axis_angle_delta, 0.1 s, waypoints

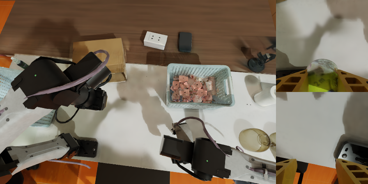R 29 -148 98, -1 -1 -100, 27 -96 1, 49. L 173 175 231, 15 0 -99, -7 -100 -1, 28. Camera 53 0 719, 31 6 -95, 8 -100 -4

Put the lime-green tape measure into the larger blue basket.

right position: 0.0 0.0 0.0; rotation: 0.85 -0.53 0.04 0.4; gripper: 5.0
left position: -0.5 4.3 0.8; rotation: 0.00 0.17 -0.99 4.7; gripper: 0.0
